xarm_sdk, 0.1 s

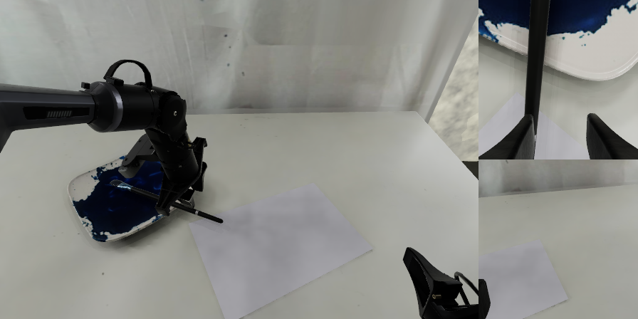R 178 -280 165, 96 10 -28, 8 -99 -9, 100. L 386 73 63, 16 -7 -98, 92 -34 17, 33. Camera -5 -36 486, 76 2 -65, 0 -100 -4
right.set_servo_cartesian([177.5, -279.9, 165.2, -162.8, -73.3, -12.0])
right.set_gripper_position(850)
left.set_servo_cartesian([386.3, 73.3, 62.6, 170.0, 0.6, 69.6])
left.set_gripper_position(280)

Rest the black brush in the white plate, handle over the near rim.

right.set_servo_cartesian([177.5, -280.0, 165.3, -162.9, -73.3, -11.9])
left.set_servo_cartesian([364.8, 74.4, 65.6, 172.0, -0.2, 62.1])
left.set_gripper_position(289)
